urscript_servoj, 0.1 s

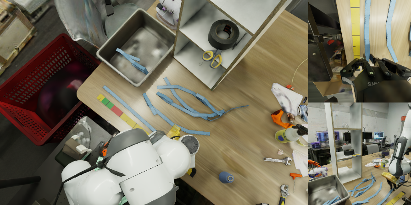R joints -24 25 -2 -152 -13 178 77, 362 -168 73, -2 -2 -100, 100 -1 -2, 19. Camera 224 -94 1320, 19 15 -97, 64 -77 1
servoj([-0.4259, 0.4282, -0.0384, -2.6528, -0.2332, 3.1020, 1.3459])
rq_move(195)

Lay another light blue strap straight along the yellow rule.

servoj([-0.5568, 0.5690, -0.0044, -2.5438, -0.2435, 3.1477, 1.2465])
rq_move(255)
